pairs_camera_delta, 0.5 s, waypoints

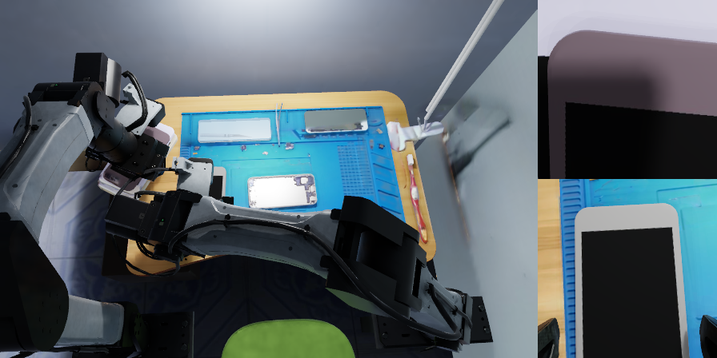R -130 51 713, -2 -17 99, 100 4 3, 88. L -241 -34 707, 4 24 97, 93 34 -12, 84. Camera 737, 1 -37 -93

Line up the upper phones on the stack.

R: position x=+6 y=-6 z=+4 rotation rx=+2.5 ry=+2.4 rz=-0.4 grip=-1 | L: position x=+2 y=-9 z=-7 rotation rx=+1.8 ry=+1.2 rz=-0.4 grip=-40
